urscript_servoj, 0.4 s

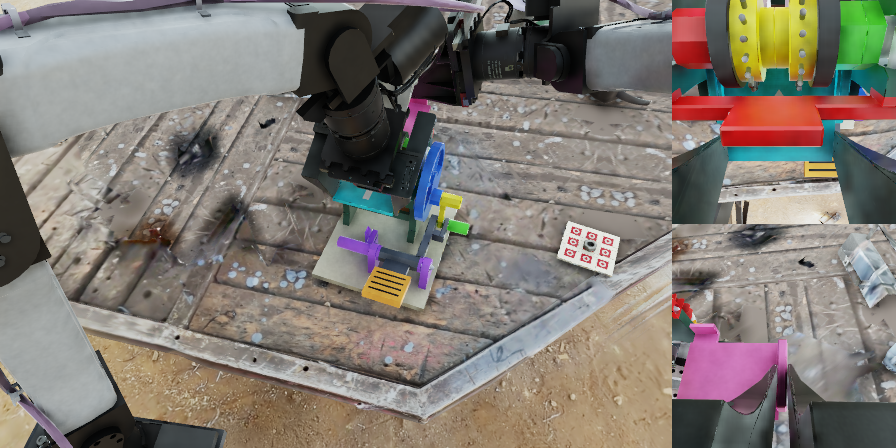R joints 20 120 89 5 -53 -21, 469 7 165, 23 94 -26, 97 -24 0, 7. L joints -42 101 86 -53 -11 -27, 296 54 134, 40 -9 -91, -23 -97 0, 76. Camera -82 1 558, 61 15 -78, 15 -99 -8
servoj([0.3438, 2.0880, 1.5545, 0.0804, -0.9303, -0.3725]) # right
rq_move(235) # right
servoj([-0.7363, 1.7712, 1.5049, -0.9306, -0.1979, -0.4692]) # left
rq_move(33) # left

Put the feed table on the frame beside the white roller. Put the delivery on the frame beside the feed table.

rq_move(255) # right
servoj([-0.7483, 1.7343, 1.4478, -0.8801, -0.2241, -0.4739]) # left
rq_move(153) # left
